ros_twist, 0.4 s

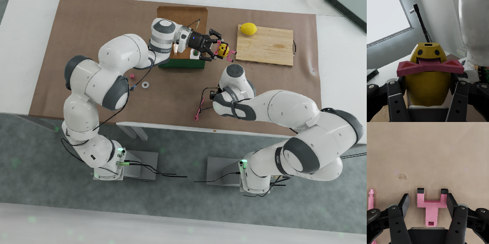R 309 -186 14, -1 0 -100, -5 -100 0, 64. L 451 -151 275, -31 -95 0, -89 29 -34, 59. Camera -141 -8 1182, 26 1 -97, 8 -100 1

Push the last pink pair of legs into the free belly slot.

right_twist: {linear: {x: -0.001, y: -0.001, z: -0.002}, angular: {x: 0.00, y: 0.00, z: 0.00}}
right_gripper: {position: 0.064}
left_twist: {linear: {x: 0.000, y: 0.000, z: 0.000}, angular: {x: 0.00, y: 0.00, z: 0.00}}
left_gripper: {position: 0.019}
